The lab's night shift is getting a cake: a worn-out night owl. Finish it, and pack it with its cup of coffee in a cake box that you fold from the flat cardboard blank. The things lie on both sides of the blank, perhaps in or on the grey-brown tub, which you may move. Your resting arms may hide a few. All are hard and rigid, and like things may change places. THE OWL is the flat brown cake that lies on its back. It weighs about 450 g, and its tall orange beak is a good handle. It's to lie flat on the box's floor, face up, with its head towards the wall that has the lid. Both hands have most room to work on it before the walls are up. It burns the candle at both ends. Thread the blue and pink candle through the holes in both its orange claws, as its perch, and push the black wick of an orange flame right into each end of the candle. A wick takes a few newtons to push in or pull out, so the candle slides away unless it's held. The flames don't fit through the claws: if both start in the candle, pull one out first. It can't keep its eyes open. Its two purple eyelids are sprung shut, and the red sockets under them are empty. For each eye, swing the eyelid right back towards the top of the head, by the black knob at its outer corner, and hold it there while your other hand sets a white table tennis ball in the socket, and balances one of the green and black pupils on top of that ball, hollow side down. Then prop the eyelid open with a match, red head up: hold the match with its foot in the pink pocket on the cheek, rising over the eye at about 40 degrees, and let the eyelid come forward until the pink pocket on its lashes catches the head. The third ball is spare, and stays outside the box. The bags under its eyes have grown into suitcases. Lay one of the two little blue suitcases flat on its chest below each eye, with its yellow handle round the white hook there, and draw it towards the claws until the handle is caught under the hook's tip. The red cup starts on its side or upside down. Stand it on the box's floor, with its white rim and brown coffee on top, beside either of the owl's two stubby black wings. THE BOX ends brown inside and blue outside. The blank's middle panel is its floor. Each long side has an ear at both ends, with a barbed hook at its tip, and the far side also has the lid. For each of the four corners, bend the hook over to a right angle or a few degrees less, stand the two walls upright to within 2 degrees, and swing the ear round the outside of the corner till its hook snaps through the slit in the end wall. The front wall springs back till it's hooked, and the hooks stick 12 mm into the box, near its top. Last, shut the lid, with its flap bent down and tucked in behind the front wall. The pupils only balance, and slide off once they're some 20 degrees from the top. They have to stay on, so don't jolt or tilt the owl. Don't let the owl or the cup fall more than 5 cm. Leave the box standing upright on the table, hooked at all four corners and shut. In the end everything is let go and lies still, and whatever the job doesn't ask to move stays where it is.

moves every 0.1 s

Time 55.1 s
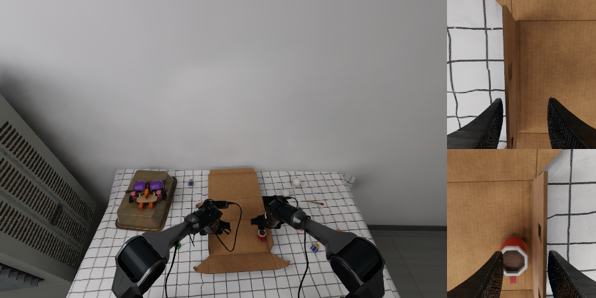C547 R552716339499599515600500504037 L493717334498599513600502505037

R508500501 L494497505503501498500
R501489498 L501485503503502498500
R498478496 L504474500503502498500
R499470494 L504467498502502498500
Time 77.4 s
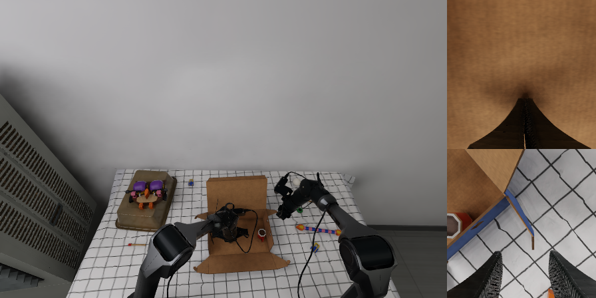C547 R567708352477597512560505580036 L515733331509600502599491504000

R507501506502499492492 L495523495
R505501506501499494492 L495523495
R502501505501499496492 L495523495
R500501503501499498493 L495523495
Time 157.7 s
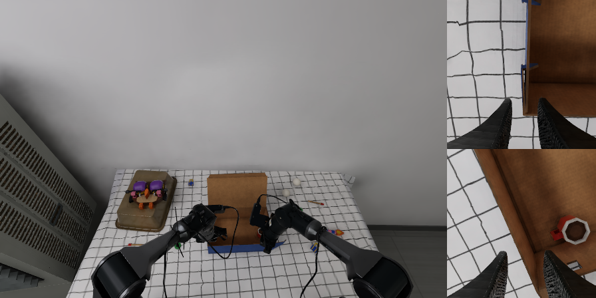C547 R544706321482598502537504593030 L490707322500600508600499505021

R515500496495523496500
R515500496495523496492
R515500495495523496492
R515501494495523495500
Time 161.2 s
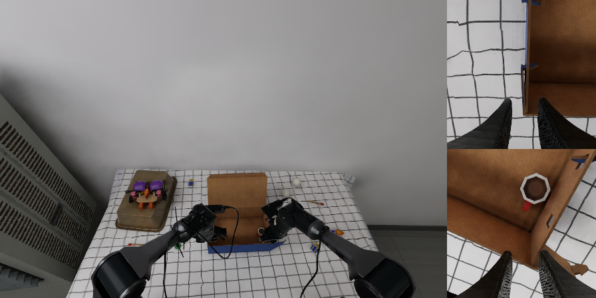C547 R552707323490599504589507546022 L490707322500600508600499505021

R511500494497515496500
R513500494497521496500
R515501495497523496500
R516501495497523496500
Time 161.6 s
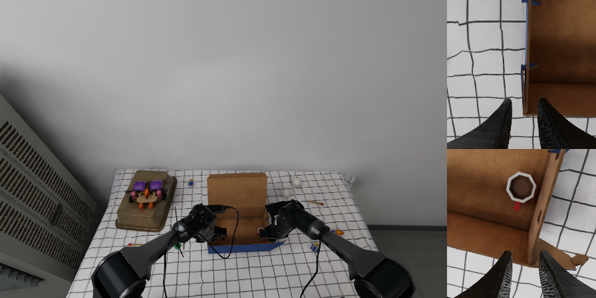C547 R554708324492600505596507526022 L490707322500600508600499505021

R516500495497523495500
R516500495497523495500
R516500494497524495500
R516500495498524496500
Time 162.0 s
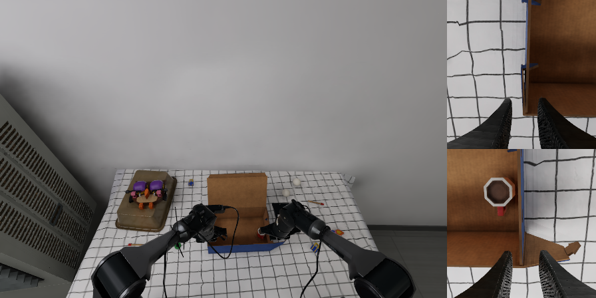C547 R556708324495600505600505500022 L490707322500600508600499505021

R516500495498524496500
R517500494498523496500
R517500494498523495500
R517500494498524495500
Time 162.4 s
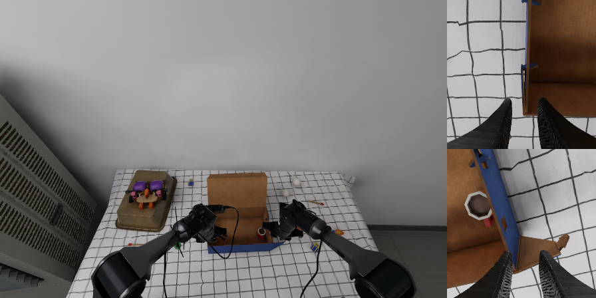C547 R559708325498600506596504474022 L490707322500600508600499505021

R516499494498524495500
R516500494499524496500
R516500494499524496500
R517500494499524496500
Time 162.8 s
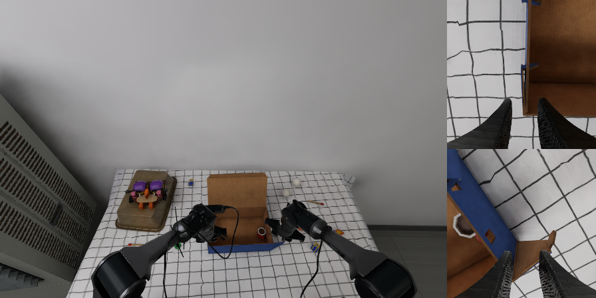C547 R562709325501600507586503449022 L490707322500600508600499505021

R517499495499524496500
R517499494499523495500
R517499494499523495500
R514499493499516496500
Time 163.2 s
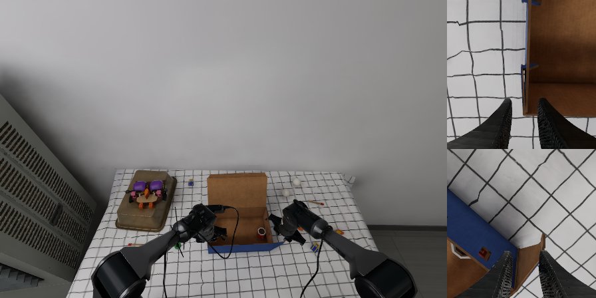C547 R565709326504600507571502429022 L490707322500600508600499505021

R511499493499509496500
R509499492498503496500
R508499493498501497500
R508499492498500497500
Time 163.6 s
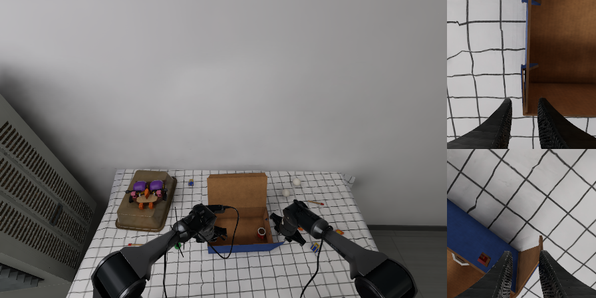C547 R566709326505600507567502426022 L490707322500600508600499505021

R508499492498500497500
R507499492498500497500
R507499493498500497500
R507499493498500497500
R507499493498500497500
R507499493498500497500
R507499493498500497500
R506499493498500497500
R505499495
R502500497
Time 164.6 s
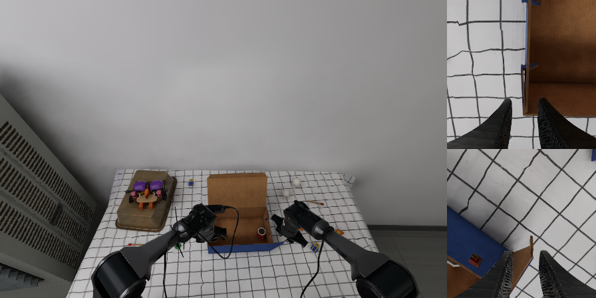C547 R567708324507600506567500426022 L490707322500600508600499505021

R501500498
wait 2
L503501499500508499500
L507501498499516499500
L509501498499521499500
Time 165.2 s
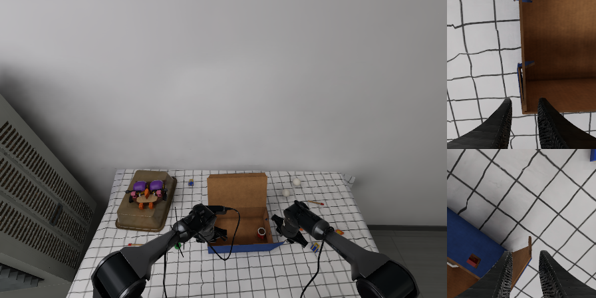C547 R567708324507600506567499426022 L491707322501600507600499496021

L510501498500523499500
L510501498500523499500
L511502498500523499500
L512502498500524499500
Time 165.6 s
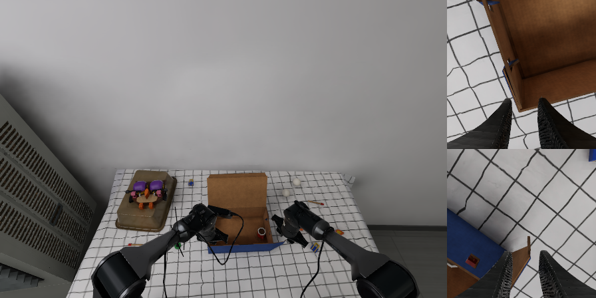C547 R567708324507600505567499426022 L493706321504600506596498471021

L513502498500524499500
L513503498501524499500
L513503498501524499500
L513503498501524499500
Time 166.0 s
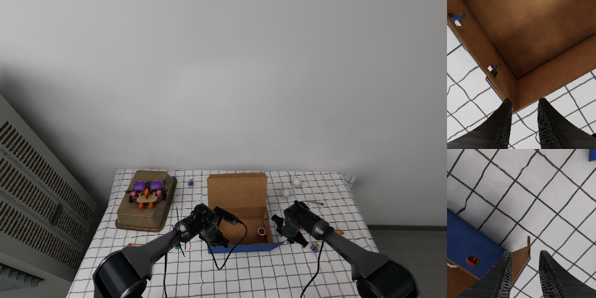C547 R567708324507600505567499426022 L496706320506600504585497447021

L513503499501524499500
L513503499501524498500
L513503499501524498500
L514503499502524498500
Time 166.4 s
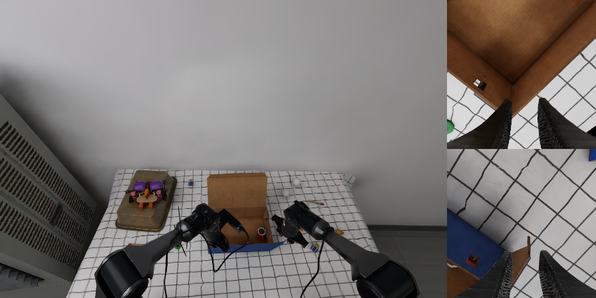C547 R567708324507600505567499426022 L498706319509600503568496427021

L514503499502524498500
L514503499502524498500
L514503499502524498500
L514503498503524498500
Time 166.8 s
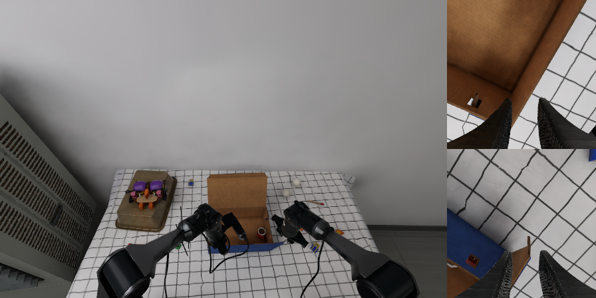C547 R567708324507600505567499426022 L501706319511599502547496412021

L514502498503524498500
L514502499503524497500
L514503499503523497500
L514504498503523497500
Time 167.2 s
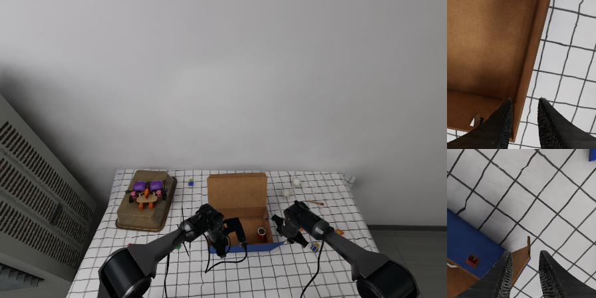C547 R567708324507600505567499426022 L504706318514599501523498403021

L513504498503523498500
L511511499502517498500
L508516499501511499500
L506517499500506499500
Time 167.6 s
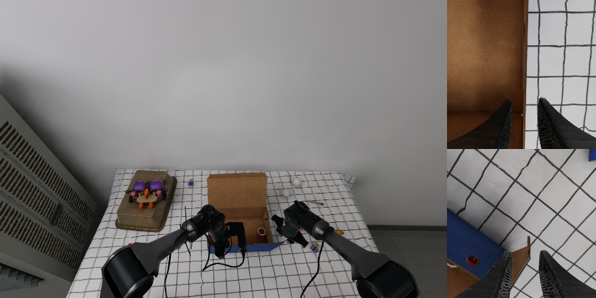C547 R567708324507600505567499426022 L506707318516599501505500400021

L504518498
L502517497
L502516498
L502516498
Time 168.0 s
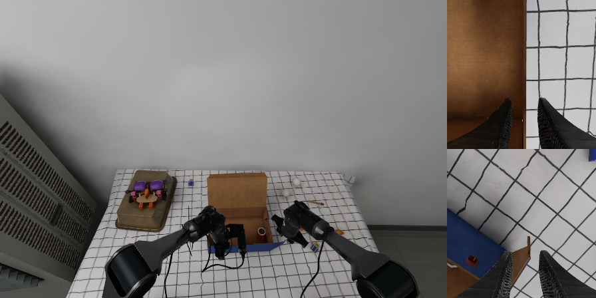C547 R567708324507600505567499426022 L507711318516599500503500400021

L502516498
L501516497
L501513497
L501510497
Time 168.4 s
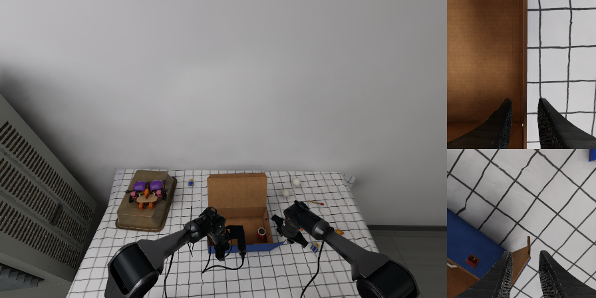C547 R567708324507600505567499426022 L507714318517599500503500400021

L501507497
L501507497
L501507497
L501507497
L501507497
L501507497
L501507497
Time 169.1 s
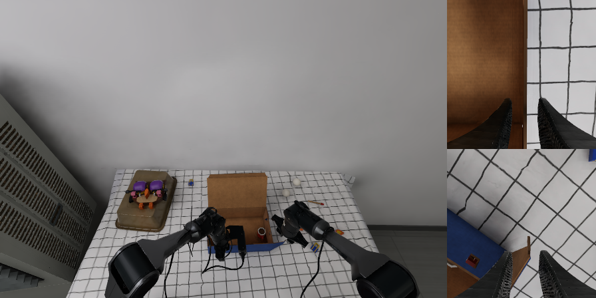C547 R567708324507600505567499426022 L507714318516599500503499400021

L501505498
L501503498
hold
hold
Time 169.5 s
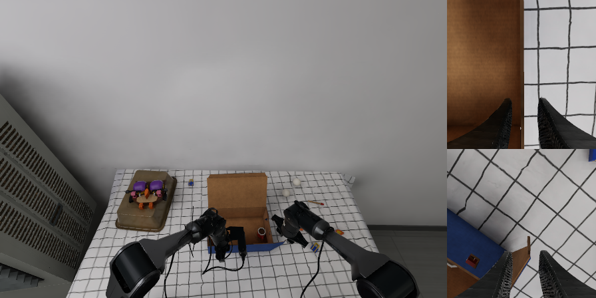C547 R567708324508600505567499426022 L507715317516599500503499400021

L500501500500500500479
L500500500500500500479
L500500500500500500492
hold
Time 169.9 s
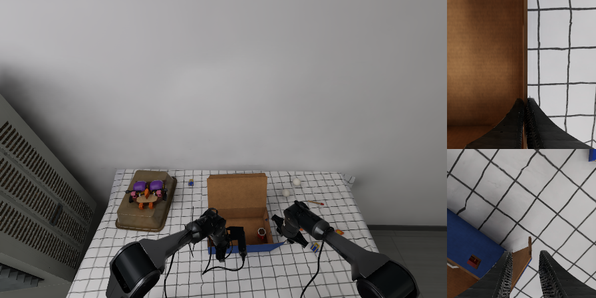C547 R567708324508600505567499426022 L507715318516599500503499400002

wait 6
L499503499
L499506499
L499508498
L498511498
L498510498
L498510498
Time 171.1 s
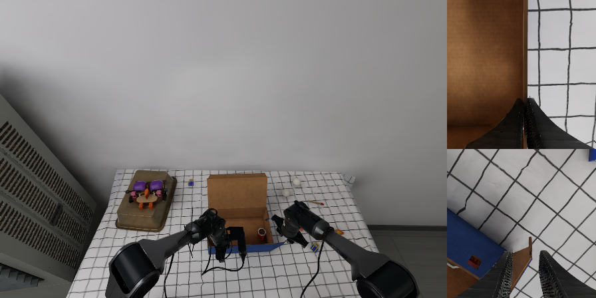C547 R567708324508600505567499426022 L507715318517599500503500400002

L498510498
L498510498
L498510499
L498510499
L498510499
L498510498
R502506501 L498510498
R504512501 L498510498
R503511502 L498510499
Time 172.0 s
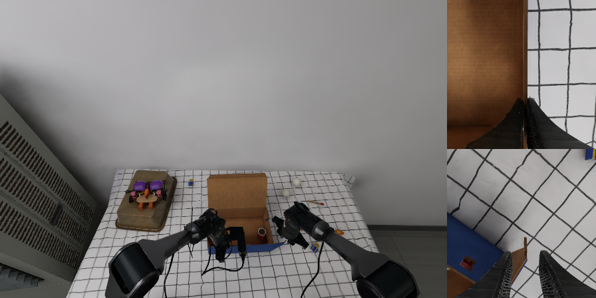C547 R568710323508600504567498426022 L507715318517599500503500400002

R503513504500501501500 L498510499
R504513505 L498510498
R504514504 L498510498
R502511503 L498510499
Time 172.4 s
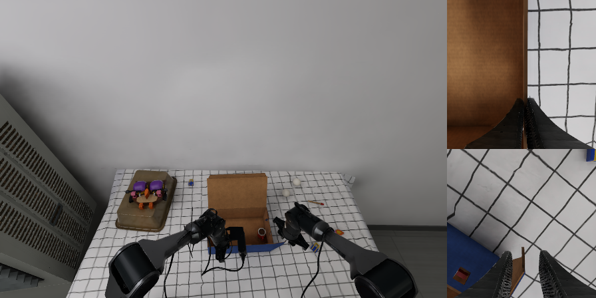C547 R570713323508600504566498425022 L507715318517598500503500400002

R502510503 L498510499
R502511504 L499510499
R503512504500500500500 L498510499
R503512504 L498510498
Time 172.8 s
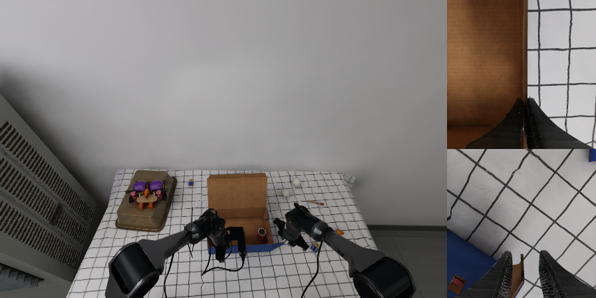C547 R570715323508600504565498424022 L507715318517598500503500400002

R503510503 L498510499
R502507503 L498510499
R501505503 L498510498
R501504503 L498510498
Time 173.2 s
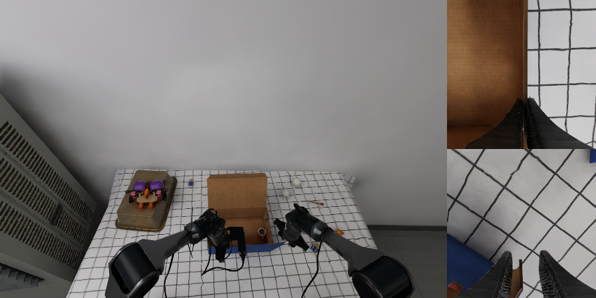C547 R571716323508600504565498424022 L507715318517598500503500400002

R501504503 L498510499
R501504503 L498510499
R500504503 L498510498
R500504503 L498510498
R500503502 L498510499
R500502502 L498510499
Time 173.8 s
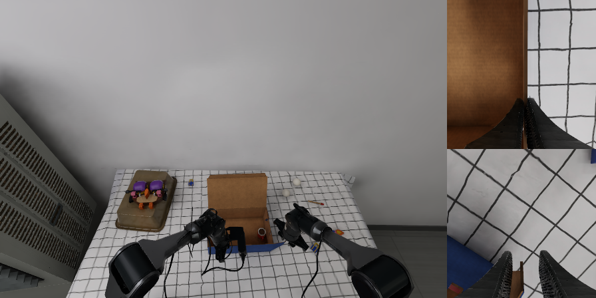C547 R571717324508600504565498424022 L507715318517598501503500400002

R500502502 L498510499
R500502502 L498510499
R500502502 L498510498
R500502502 L498510498
L498510499
L498510498
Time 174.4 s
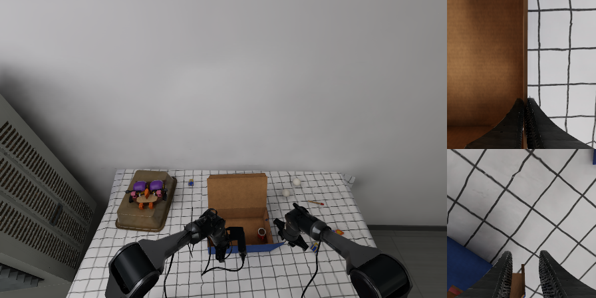C547 R571717324508600504566498424022 L507715318517598501503500400002

L498510498
L498510499
R500500500500500500478 L498510499
R500500500500500500478 L498510499
R500500500500500500491 L498510498
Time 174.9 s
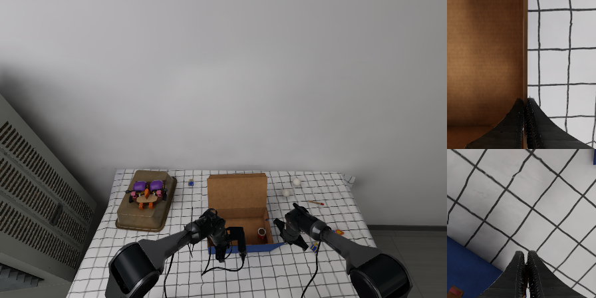C547 R571717324508600504566498424003 L507715318517598501503500400002

L498510498
L498510499
L498510499
R499499502500493500497 L498510498
R498499503500485500497 L498510498
R497499505500479501497 L498510499
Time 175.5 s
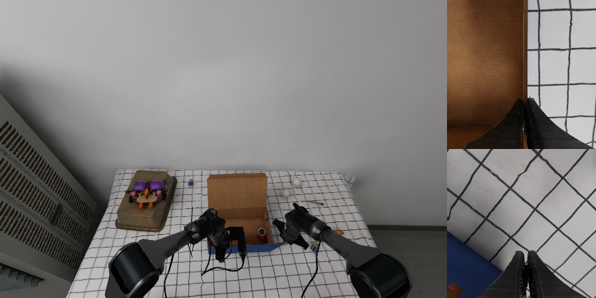C547 R570717325507600505573498431003 L507715318517598501503500400002

R496499505501477501497 L498510499
R496499505501477501497 L498510498
R496499505500477501497 L498510498
R496499505500477501497 L498510499
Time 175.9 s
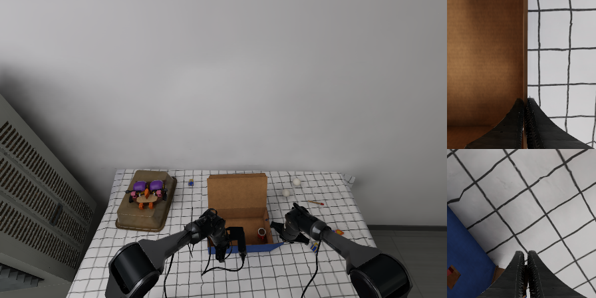C547 R569717326505600506589498453003 L507715318517598501503500400002

R496499505500477501497 L498510498
R495499505501477501497 L498510498
R495499506501477501497 L498510499
R495499506501477501497 L498510499
